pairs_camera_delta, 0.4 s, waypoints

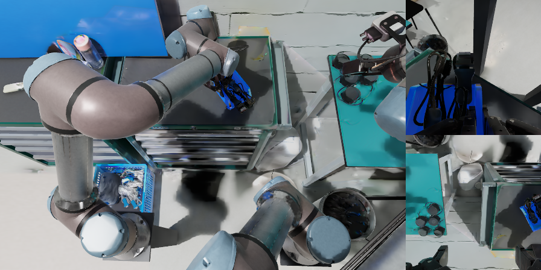R 391 -152 607, 6 -11 99, -100 -1 6, 88. L 79 -166 991, 30 72 62, -85 50 -16, 10. Camera 954, -5 -38 -92

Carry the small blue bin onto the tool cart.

L: position x=+40 y=+12 z=+27 rotation rx=+0.1 ry=+1.3 rz=+3.0 grip=-10
